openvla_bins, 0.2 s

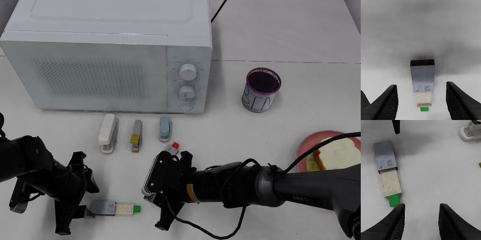R -58 152 679, -65 21 73, 31 -81 51, 34. L -193 177 669, 29 54 79, 2 -83 56, 49. Camera 708, 2 -56 -83

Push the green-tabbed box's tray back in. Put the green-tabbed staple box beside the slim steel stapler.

125 146 137 120 104 109 89 128 128 128 128 128 128 127
